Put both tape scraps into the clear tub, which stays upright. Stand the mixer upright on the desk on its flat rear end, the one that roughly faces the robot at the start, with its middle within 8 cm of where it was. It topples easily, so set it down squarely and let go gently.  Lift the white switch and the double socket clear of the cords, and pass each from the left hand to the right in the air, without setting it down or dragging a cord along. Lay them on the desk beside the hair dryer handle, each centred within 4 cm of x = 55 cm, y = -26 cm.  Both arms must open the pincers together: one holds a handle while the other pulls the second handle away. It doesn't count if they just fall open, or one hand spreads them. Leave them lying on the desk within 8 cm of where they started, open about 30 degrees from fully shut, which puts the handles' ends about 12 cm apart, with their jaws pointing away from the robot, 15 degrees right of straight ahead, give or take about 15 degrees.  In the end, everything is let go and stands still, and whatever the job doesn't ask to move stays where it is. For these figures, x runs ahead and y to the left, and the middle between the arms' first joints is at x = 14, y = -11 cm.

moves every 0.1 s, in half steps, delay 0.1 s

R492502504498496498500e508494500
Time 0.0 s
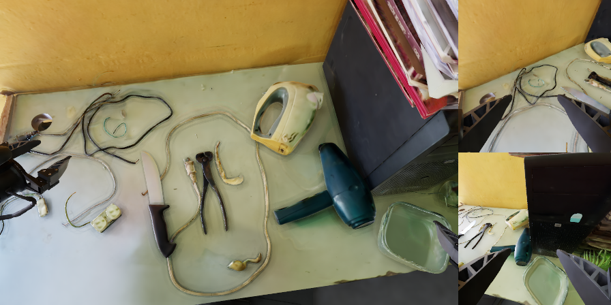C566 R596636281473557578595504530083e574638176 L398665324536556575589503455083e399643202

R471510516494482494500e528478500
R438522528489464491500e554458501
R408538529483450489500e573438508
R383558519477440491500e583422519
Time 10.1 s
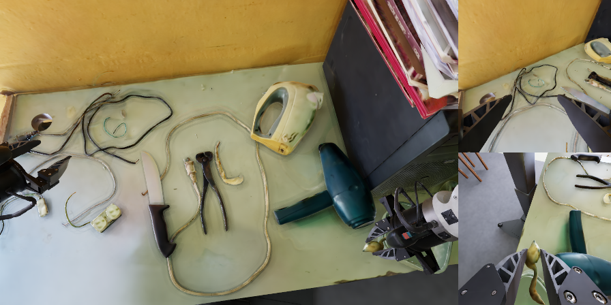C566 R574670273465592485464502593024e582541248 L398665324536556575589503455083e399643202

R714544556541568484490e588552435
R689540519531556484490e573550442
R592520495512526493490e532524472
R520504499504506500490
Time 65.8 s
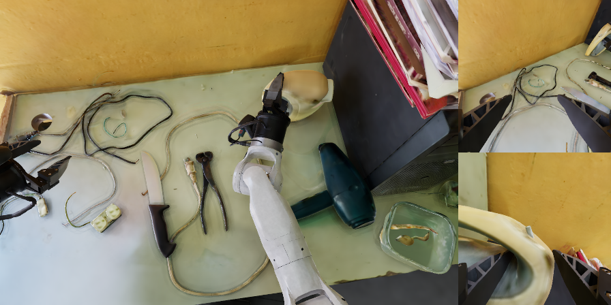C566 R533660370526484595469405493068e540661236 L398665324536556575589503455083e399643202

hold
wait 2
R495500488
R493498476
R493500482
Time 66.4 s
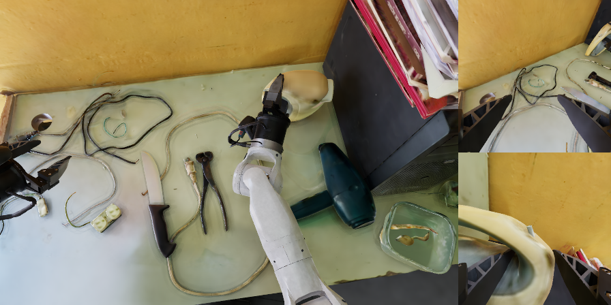C566 R533660369526484595469405493068e540661235 L398665324536556575589503455083e399643202

R493500482
R491500477
R488504471
R490504471
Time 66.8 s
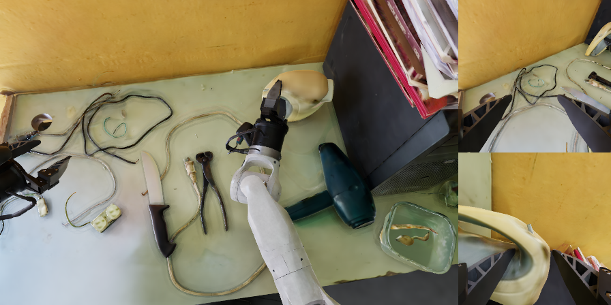C566 R532661365526484595469405493068e540662231 L398665324536556575589503455083e399643202

R492504470
R492504474
R491504477e487502475
R493500486e485502481
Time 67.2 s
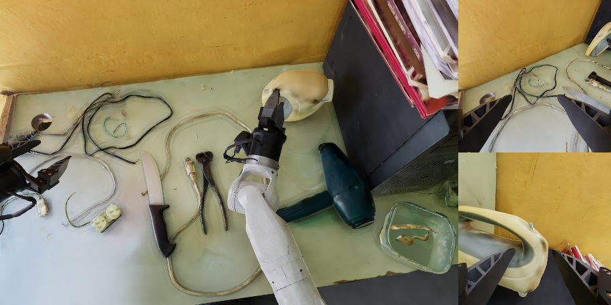C566 R530662360526484595468405493068e540663226 L398665324536556575589503455083e399643202

R495502486
R497498484
R495500482
R493500484
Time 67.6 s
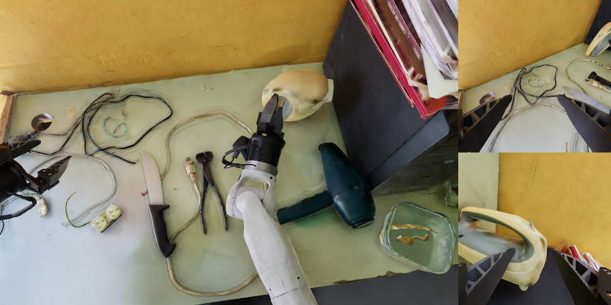C566 R530662357526484595468405493068e539663223 L398665324536556575589503455083e399643202

R495502486
R495500488
R495498488e487500485
R495498488e485500485
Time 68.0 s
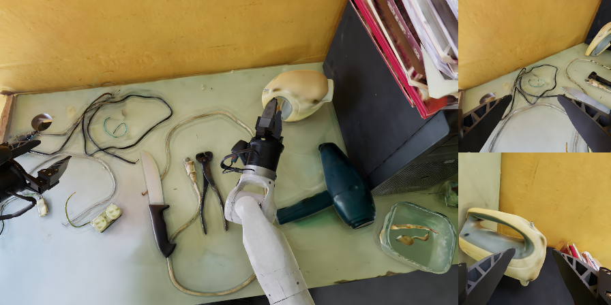C566 R529663354526484595468405493068e538663221 L398665324536556575589503455083e399643202

R497500490
R498500492
R498498492
R498498492
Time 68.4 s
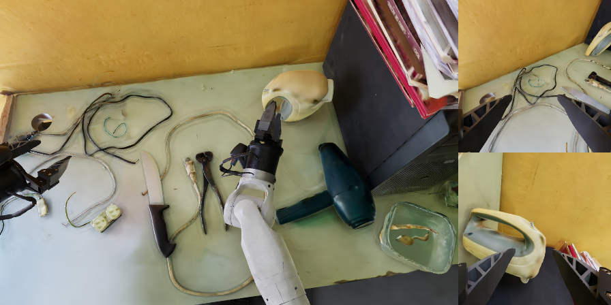C566 R528663352526484595468405493068e537663219 L398665324536556575589503455083e399643202

R496498494
R496498494
R496498494
R496496494
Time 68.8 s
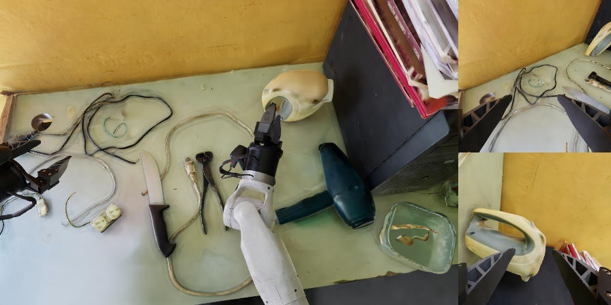C566 R528664351526484595468405493068e537663217 L398665324536556575589503455083e399643202

R496496494e487498491
R496498494e485498489
R500500494
R500498494
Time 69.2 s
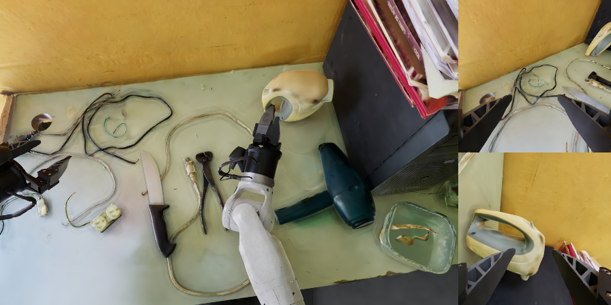C566 R528664350526484595468405493068e535663216 L398665324536556575589503455083e399643202

R498498494
R498498494
R498498494
R498496496
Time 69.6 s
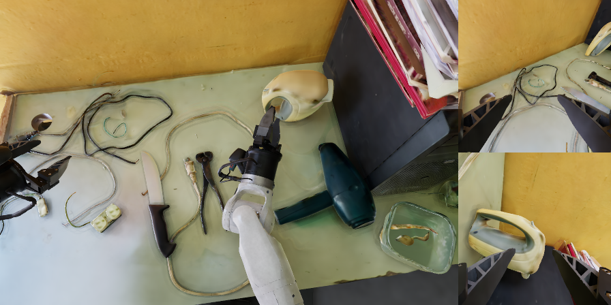C566 R528664349526484595468405493068e535663215 L398665324536556575589503455083e399643202

R498496498
R498496500
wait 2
L500502500e502500496
L502508498502496498500e505498488
L504518494504488496500e512496473
L505526490506484492500e520494463
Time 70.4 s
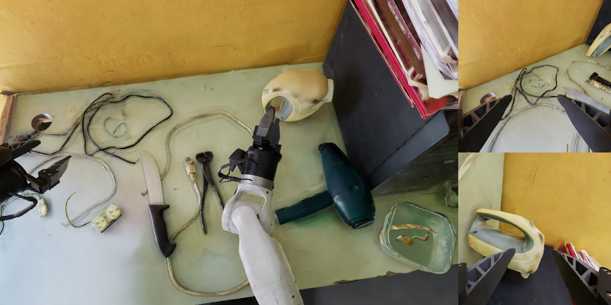C566 R527664349526484595468405493068e535663215 L398666324534554576590502458083e400643200

L505528484505480490500e525492454
L497532476505472490500e529486448
L492534470505466488500e533480442
L484540459501460484500e535476440
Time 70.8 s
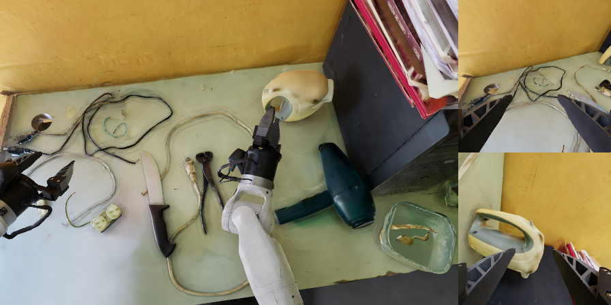C566 R527663349526484595468405493068e535663215 L397671320523548584597497475083e405641190

L475542449499456484500e535472442
L466542440497454484500e535468444
L464542430493454484500e535464448
L462542424491454486500e533464452
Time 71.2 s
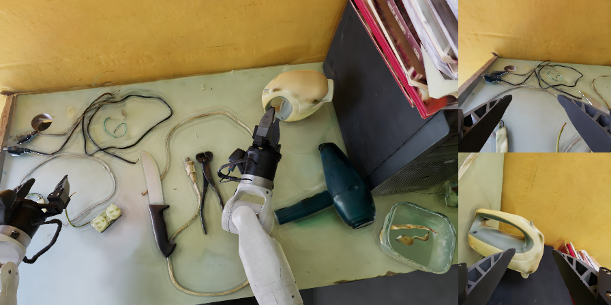C566 R527663349526484595468405493068e535663215 L390680309500548588599485508083e412635179

L466538426489458489500e530466460
L474534431489464491500e524470469
L481524445492472492500e519476477
L490514467496484496500e511486485
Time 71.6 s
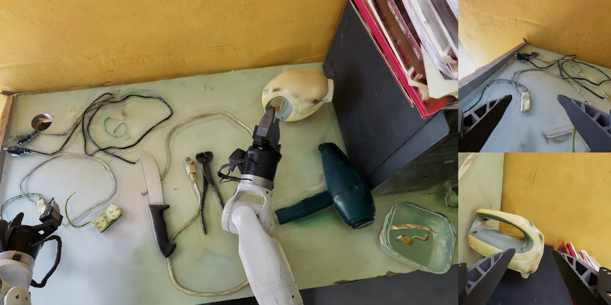C566 R527663349526484595468405493068e535663215 L383688295478555581590480538083e418629171

L497504488e506494494
hold
hold
hold
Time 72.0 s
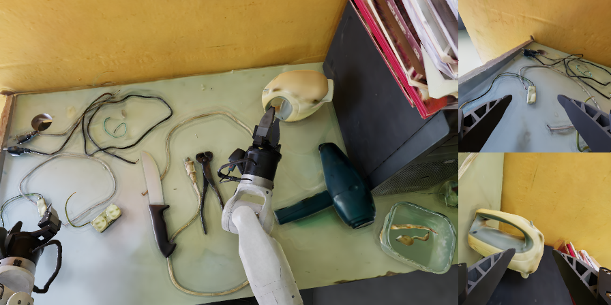C566 R527663349526484595468405493068e535663215 L382689292475556579588479542083e419627170

hold
L498506502500500500460
L496512506500500500460
L496514508500500500468
L496514508500500500487
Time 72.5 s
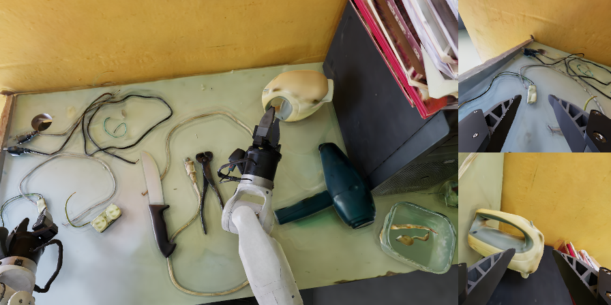C566 R527663349526484595468405493068e535663215 L382690292475556579588479542045e419628170

L495522510
L493530514
L493530516
L495526514
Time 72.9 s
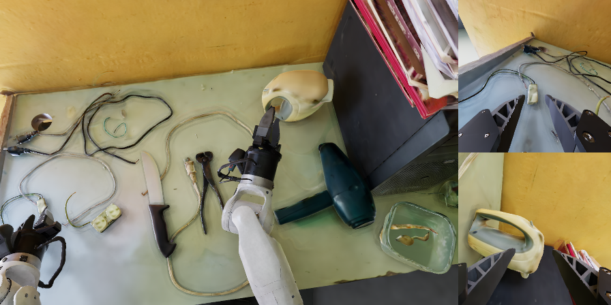C566 R527663349526484595468405493068e535663215 L381695295475556579588479542037e417631173

L497520510
L496516508
L498508506500502500463
L500502502500502500463
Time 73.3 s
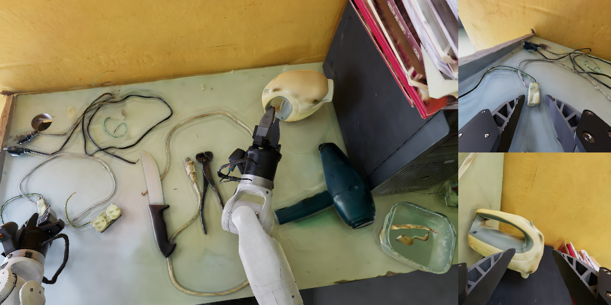C566 R527663349526484595468405493068e535663215 L380699297475556579588479542029e416633175

L500500500500500500478
L498500500500500500482
L498500500500500500482
L498500500500500500482
L505496490
L511492479
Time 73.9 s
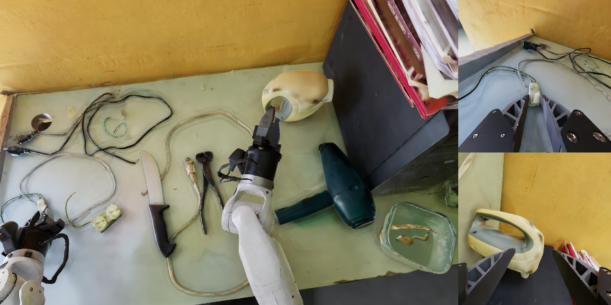C566 R527663349526484595468405493068e535663215 L380699296475556579588479542019e417633175

L518484463
L523478453
L518452467
L509426487
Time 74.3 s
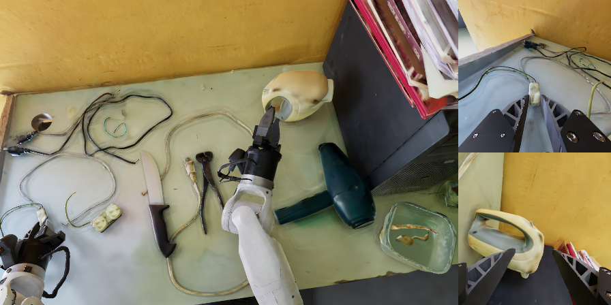C566 R527663349526484595468405493068e535663215 L384695289475556579588479542019e420627169

L499406510
L491400521
L495436518
L500478508
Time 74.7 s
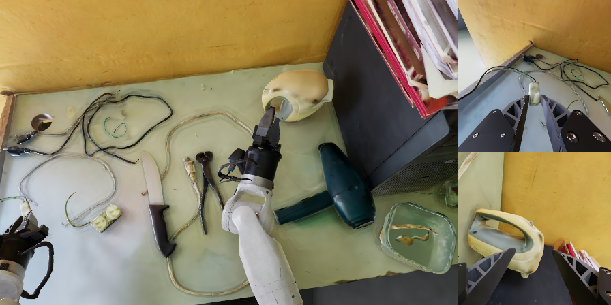C566 R527663349526484595468405493068e535663215 L383678290475556579588479542019e421622166

hold
hold
R486488505504496498500e502500506
R447456519514482491500e513502523
R394418534529464480500e531502550
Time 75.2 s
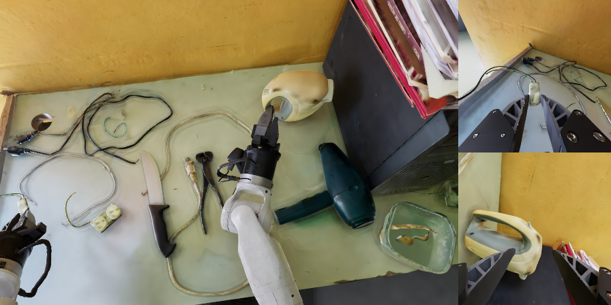C566 R525661350523481595468406489068e536663217 L383677290475556579588479542019e421622166

R348388531540448470500e544500576
R314380513548434461500e556492593
R303392481555426453500e564480606
R311428453555424447500e571466614
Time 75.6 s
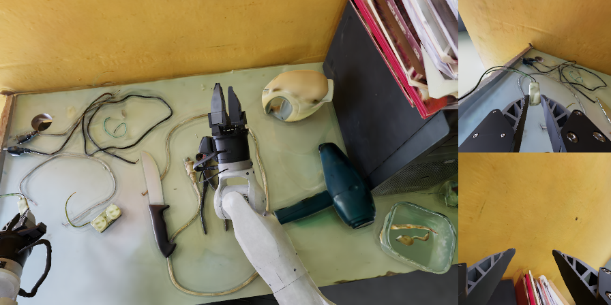C566 R491638353478452585461425447068e545661232 L383677290475556579588479542019e420622166

R340472431551424441500e573452614
R383514421545426439500e572438606
R436550428537432440500e572428596
R485568443527442440500e565424582
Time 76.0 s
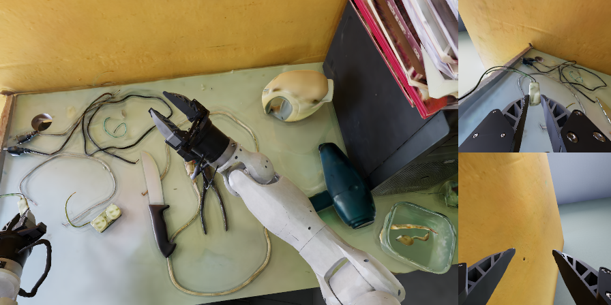C566 R461634337421451537480464409068e559652253 L383677290475556579588479542019e420622166

R524572463519452447500e558426565
R547562477513464455500e547434549
R550548491508476465500e536446532
R536528498503488480500e523466519
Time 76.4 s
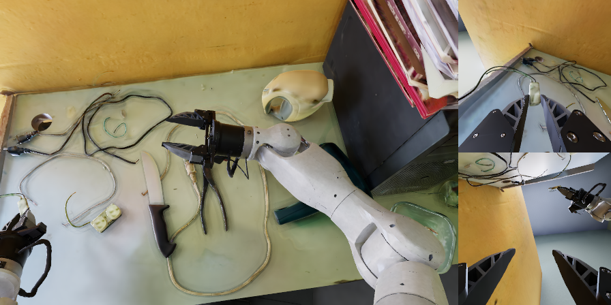C566 R465647329402480502502480402068e570638265 L383677290475556579588479542019e420622166

R516512503500496492500e508486508
R506504502
hold
hold
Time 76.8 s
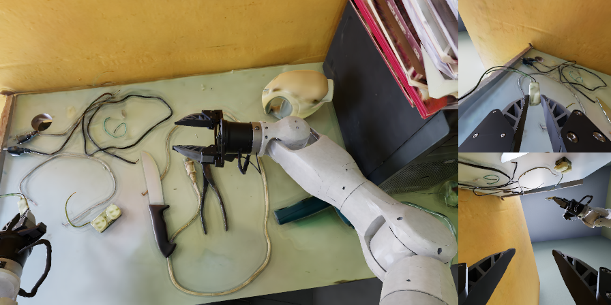C566 R468650329401486499504480402068e572634268 L383677290475556579588479542019e420622166

hold
R494498498502498498500e498496504
R475490491504492494500e493486516
R447480481507484488500e484474531
R424472468513478479500e477458545
R411470457518474471500e471442554
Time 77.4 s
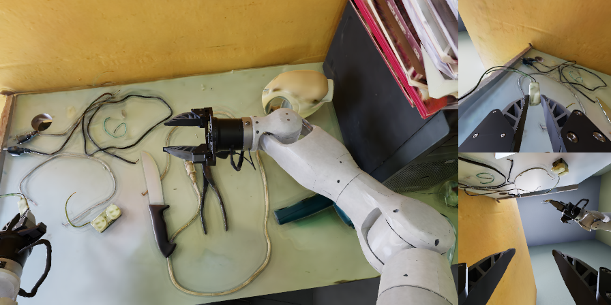C566 R461647326401493491510483402068e569630272 L383677290475556579588479542019e420622166

R409476445524470465500e463426558
R412488441530468458500e455412561
R427508442535470450500e451400555
R447524453541474444500e451388547
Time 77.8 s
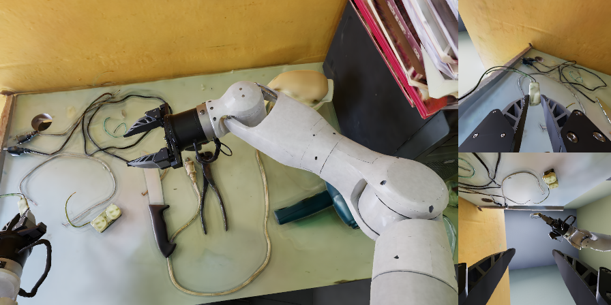C566 R443645316407523472527495404068e562615283 L383677290475556579588479542019e420622166

R472538468547478439500e450380537
R497546488551482439500e449378523
R523546511553486441500e451380511
R542542534555492443500e454386499
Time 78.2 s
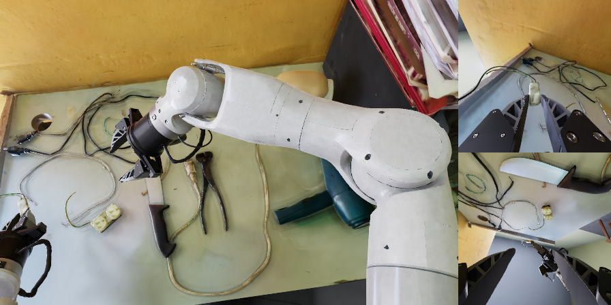C566 R439653311431568476542511410068e551592290 L383677290475556579588479542019e420622166

R553530549553496449500e457396490
R559518555547496455500e461412484
R557508557540498462500e467428482
R545500547530500472500e475448483
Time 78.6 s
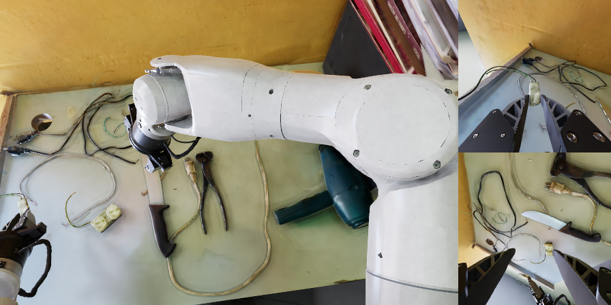C566 R449659321460592503551525418068e543573288 L383677290475556579588479542019e420622166

R528496528517500485500e485470489
R513498509508500494500e496488496
R504502502
hold
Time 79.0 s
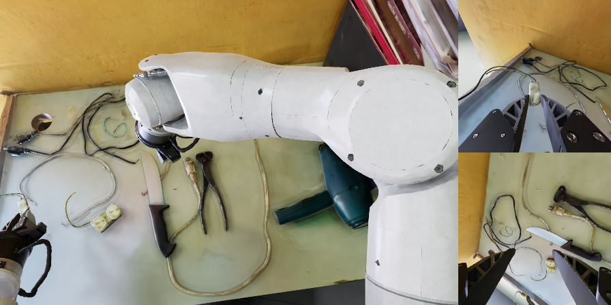C566 R454658326470594514554529421068e540567287 L383677290475556579588479542019e420622166

hold
hold
L511500511502506498490e494504504
L542500542504518496490e477518517
L583498579510536493490e454536539
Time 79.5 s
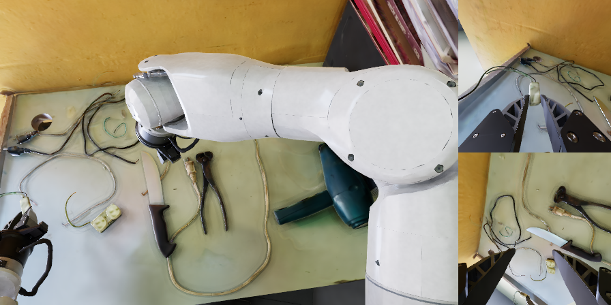C566 R454658326470594514554529421068e540567287 L386677293479556580590478539019e418623168

L620490607514554491490e437548560
L649484614512566491490e423552581
L664476605512576495490e414548601
L665472585510580501490e413536615
